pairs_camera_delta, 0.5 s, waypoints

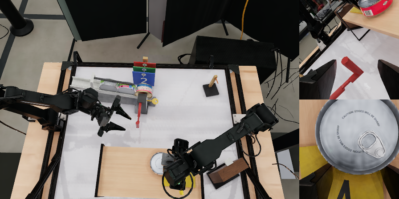R 86 260 862, -33 34 88, 15 -90 41, 54. L -98 97 901, 88 42 21, -47 85 24, 48. Camera 1066, 1 -40 -92

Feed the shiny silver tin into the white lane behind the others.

R: position x=-26 y=-11 z=+5 rotation rx=+0.3 ry=-0.4 rz=-0.2 grip=+1 | L: position x=-9 y=+5 z=+1 rotation rx=+9.7 ry=+19.4 rz=+6.8 grip=+2
